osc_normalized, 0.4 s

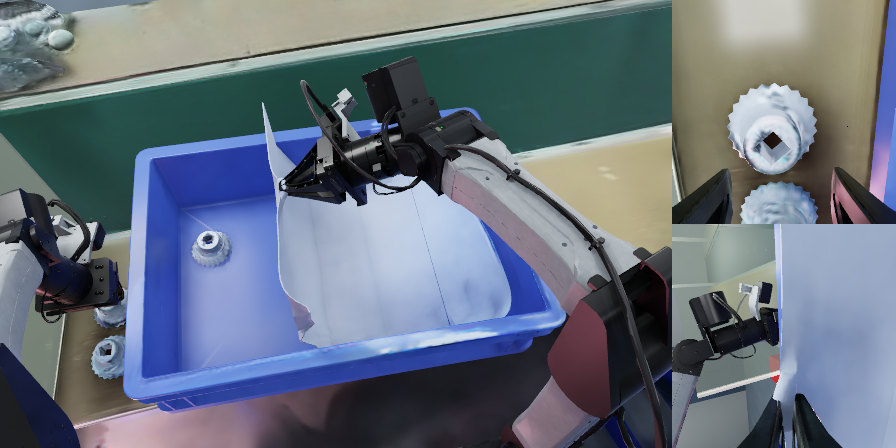R 382 -5 263, 19 87 -45, -5 -44 -89, 9. L 378 319 74, 19 -4 -98, -8 -100 3, 54. Camera 4 26 788, 50 -12 -86, -24 -97 0

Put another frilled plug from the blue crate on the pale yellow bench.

[0.000, 0.000, 0.000, 0.000, 0.000, 0.000, 1.00, -0.016, -0.030, 0.293, -0.007, 0.003, -0.003, -0.09]
